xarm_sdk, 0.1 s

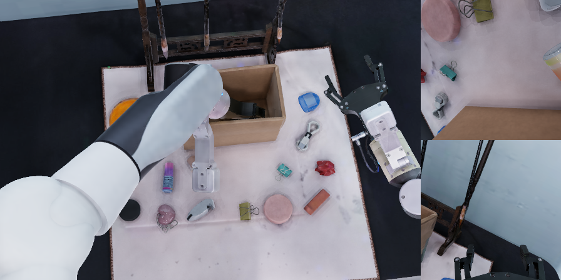R 604 -225 147, 95 31 -3, 30 -88 38, 69. L 574 -38 41, 19 -45 -87, 19 89 -42, 49. Camera 170 48 999, 35 -1 -94, -4 -100 0
right.set_servo_cartesian([604.0, -224.6, 146.9, 94.2, -67.4, 104.1])
right.set_gripper_position(850)
left.set_servo_cartesian([574.5, -38.5, 40.6, -154.4, 14.5, 174.8])
left.set_gripper_position(606)

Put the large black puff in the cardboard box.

left.set_servo_cartesian([574.5, -40.5, 40.6, -154.4, 14.5, 174.8])
left.set_gripper_position(77)
